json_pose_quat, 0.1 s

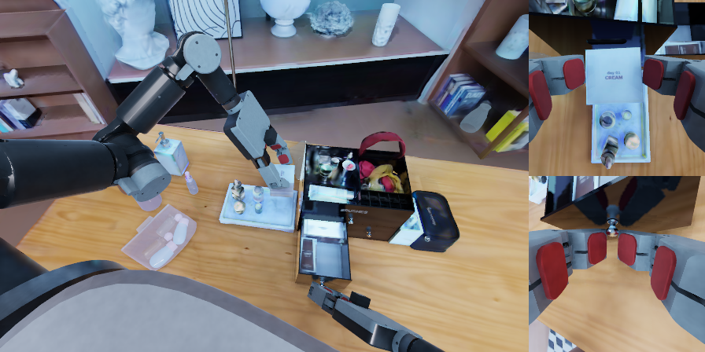R 302 -6 36, 30 61 -73, 24 -79 -56, 13. L 523 193 193, 15 -48 -86, -96 -27 -1, 55. Base. Head 27 52. Camera 73 36 790, 55 28 -79, 45 -89 -1
{"right": {"position": [0.302, -0.006, 0.036], "rotation": [0.317, -0.928, -0.068, -0.183], "gripper": 0.013}, "left": {"position": [0.523, 0.193, 0.193], "rotation": [0.153, 0.769, -0.583, 0.212], "gripper": 0.055}, "base": [0.000, 0.000, 0.000], "head": [0.466, 0.901]}

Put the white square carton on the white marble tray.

{"right": {"position": [0.302, -0.005, 0.036], "rotation": [0.317, -0.928, -0.069, -0.183], "gripper": 0.012}, "left": {"position": [0.523, 0.194, 0.182], "gripper": 0.053}, "head": [0.464, 0.900]}
